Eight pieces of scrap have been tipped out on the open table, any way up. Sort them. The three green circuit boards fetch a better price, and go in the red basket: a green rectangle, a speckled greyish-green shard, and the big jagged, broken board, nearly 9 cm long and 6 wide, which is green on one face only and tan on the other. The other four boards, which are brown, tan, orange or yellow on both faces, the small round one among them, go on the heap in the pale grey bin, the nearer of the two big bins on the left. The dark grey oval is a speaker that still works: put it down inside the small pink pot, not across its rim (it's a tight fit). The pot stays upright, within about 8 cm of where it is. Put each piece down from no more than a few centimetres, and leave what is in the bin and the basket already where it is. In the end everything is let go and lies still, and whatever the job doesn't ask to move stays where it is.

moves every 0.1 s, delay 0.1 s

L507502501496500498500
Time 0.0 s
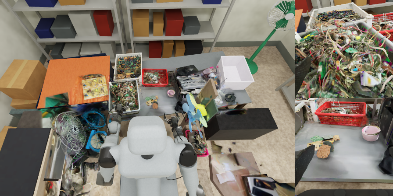C560 R550809396485530594599501515101e573782234 L445806427512528595599502487101e428800265

L514503501492500496500
L531500505490501491500e499505521
L543501507488501488500e503507529
L544500507491503491500
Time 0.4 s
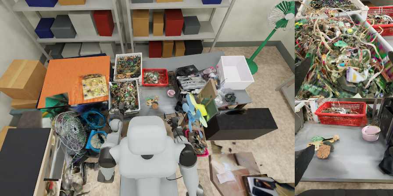C560 R550809396485530594599501515101e573782234 L455810427516542589599488488101e429801271

L539498507494503493500
L531501506494502496500
L528501505495502498500e464494528
L527501504496504501493
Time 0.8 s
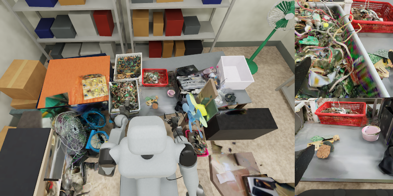C560 R550809396485530594599501515101e573782234 L470811429522549584597479487100e424801284

L530501504495504501493
L531501503495504503489e467488542
L531500503495506505492e469485546
L533502503494506505489
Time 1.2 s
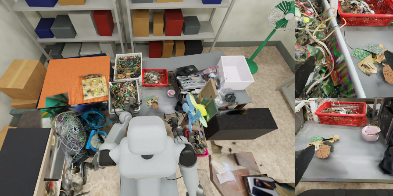C560 R550809396485530594599501515101e573782234 L481812430525556579597481483089e414798297

L533503504494506505493
L539509502492505503490e494485550
L540514502490503502493e505487549
L546522501487500496490
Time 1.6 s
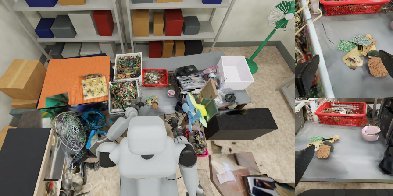C560 R550809396485530594599501515101e573782234 L496816430527567569596482480078e415794314

L549529500484496492493
L547535498481494491500
L544533499480493491500e538498528
L531523501483496496500e522489534
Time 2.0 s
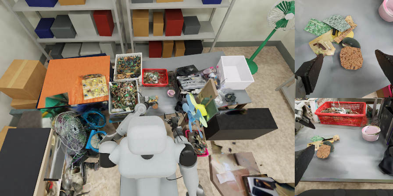C560 R550809396485530594599501515101e573782234 L517830428533581549594465495072e430795326

L519512504488500501500
L510503504494500501500
L502501502e500495508
Le495496505
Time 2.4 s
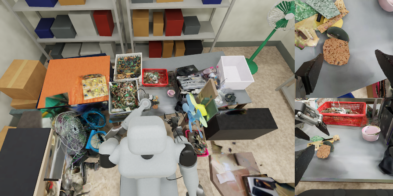C560 R550809396485530594599501515101e573782234 L521832428532585543594465498072e435793332

hold
hold
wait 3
L499515504497501501500
L498531508493501501500
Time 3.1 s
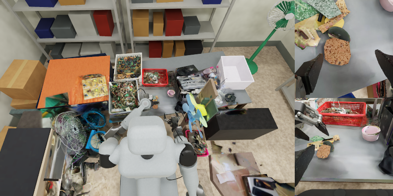C560 R550809396485530594599501515101e573782234 L521836429532586540594466498072e434790335

L498536508493500502500e497488518
L499534506495500502500e494486519
L499526504498501502500
L500521501
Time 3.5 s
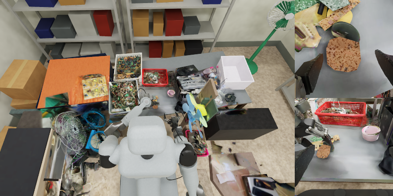C560 R550809396485530594599501515101e573782234 L521847431531588535594467500072e433787340

L501512500e493491510
L502507499e490487513
L498503502
hold
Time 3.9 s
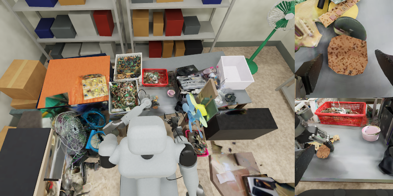C560 R550809396485530594599501515101e573782234 L522850431531589535595467500072e432785342

L500501500500500501460
L500500500500500500460
L500500500500500500460e491488511
L500500500500500500460e488484514
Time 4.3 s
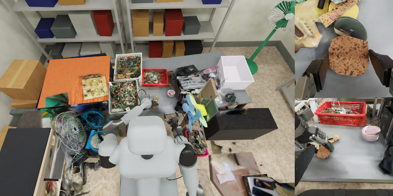C560 R550809396485530594599501515101e573782234 L522850431531589534594467501055e431783344

L497496501500501501460
L498492500500500501460
L495480500
L494470500e482481513
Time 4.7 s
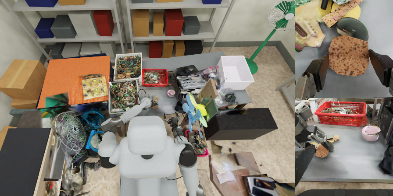C560 R550809396485530594599501515101e573782234 L521847431529589534595468501055e427779348

L493467503e480476516
L491469504
L497482500
L500493500
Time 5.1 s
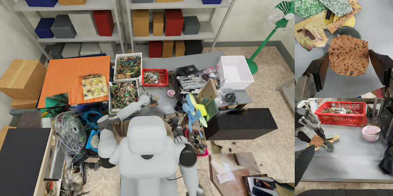C560 R550809396485530594599501515101e573782234 L518836432530589535595468501055e422773351

hold
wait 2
L489490502502504506490
L477481505503508512490
L463473512506510516490
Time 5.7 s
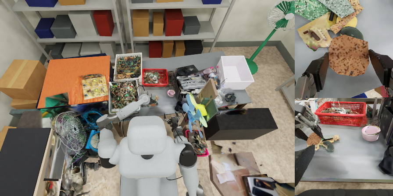C560 R550809396485530594599501515101e573782234 L513833432524591534597476495055e419769353

L452472515507511519490e475458518
L447469515509508518490e470455515
L447463517512506517490
L450465514512504513490
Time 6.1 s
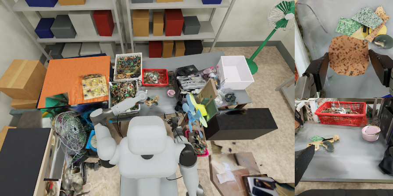C560 R550809396485530594599501515101e573782234 L492821438505590544598503482055e409756357

L452467514511502509490
L447483514506502507490e466468491
L446497514502503506490e467466490
L449511513500502505490
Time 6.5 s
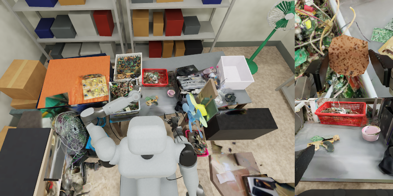C560 R550809396485530594599501515101e573782234 L471814444498585553596515479055e397747354

L460520510499502503490
L477521504
L489517500500500501490e495486501
L496513499e498481505
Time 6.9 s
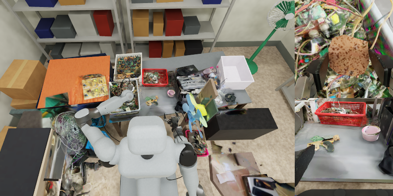C560 R550809396485530594599501515101e573782234 L461818447497585553596517477055e392742351

L495514499
L495514499499499501514
L495514499499499501513e502487506
L495513499499499501510e502487505
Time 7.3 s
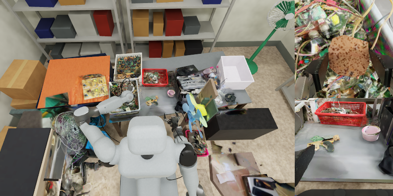C560 R550809396485530594599501515101e573782234 L460822446497585553596517477064e391737352

L498500502
L500498502
hold
hold
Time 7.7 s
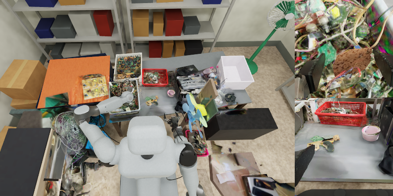C560 R550810396485531594599501515101e573785237 L460821447497584554596518477066e389735351

hold
R495503508497501502500 L502492496503503498500
R490506516493502504500 L504484491505505496500
R482507530492503505500e506527539 L509482476509508493500
R476509540492503505500e506532553 L516481465512511491500e468489466
R470511545492502503500 L519489452512512491505e468493461
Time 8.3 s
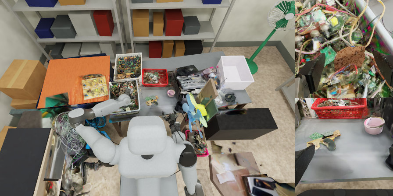C560 R545814406487541590599509510101e571792248 L463814440510576564594513470066e382733343

R470512547492503502500 L520489450513512492505
R469510546493502500495e487525565 L521490445511511492513
R471510545493502497495e492519566 L521488443511510491510
R476507535495501496491 L521485443511509490515
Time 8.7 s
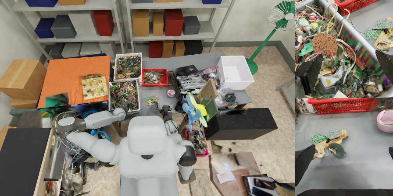C560 R534820424492552585600509504098e568802272 L470806422529559576590510458078e371732327

R479504527496501497494 L519486441509508490511
R484506521496501495491e532497552 L519485441508507489515e486503458
R485503522497500493494 L519485442507507489511e489503461
R482503522496499493491 L516489452506505491509
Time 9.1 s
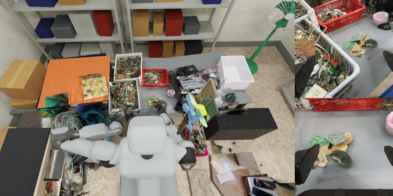C560 R527822434497557582600503501088e573803294 L477798400545541580586504449095e365732312

R482503523496500492494e518487560 L512492461505504492505
R484501524496500489491 L506499478501502496500
R481501522496499489494 L501504491
R483500522496499488492e504476562
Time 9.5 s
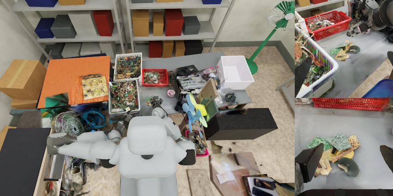C560 R520824442505563577600491501078e577797316 L480796390550534579585500447099e363732306

R483501521495499487494e501471564
R485497522495499486491
R485497521494499487494
R485498519494498487492e489460556
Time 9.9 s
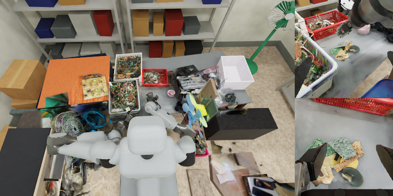C560 R513825449515569571597475504069e575786339 L480796390550534579584500447099e363732306

R489497518495498485494e487456553
R491496517495498485491
R491496514494497487494
R495497511493497488491e483451539
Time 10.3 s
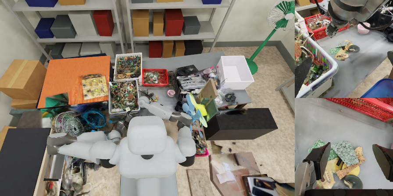C560 R507826453525573564590458511059e569769358 L480796390550535579585500447099e363732306

R498495511494497487494e481447536
R499493510494497488495
R500495507494497489500
R504497504494497491500
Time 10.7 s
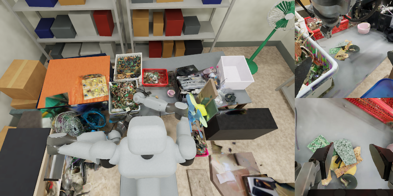C560 R506826455534575556582447521053e562750370 L480796390550535579585500447099e363732306

R506497501493496492500e485447518
R511497496492495494500e490444515
R514495495493495494500
R520499487491494496500
